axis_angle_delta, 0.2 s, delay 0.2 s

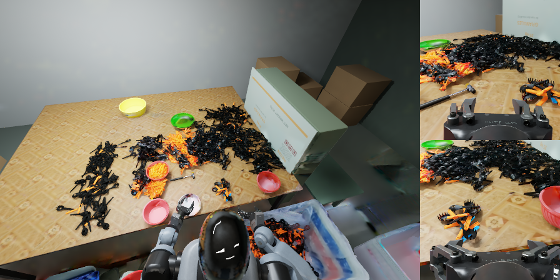R 409 -200 171, 78 14 -60, 15 -99 -2, 103. L 430 184 164, 90 -23 -36, -26 -96 -5, 62. Camera -109 45 1310, 70 2 -71, 7 -100 3

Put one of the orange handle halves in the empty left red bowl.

left position: 3.7 -4.4 -1.4; rotation: 0.48 0.56 -0.68 16.1; gripper: 2.4
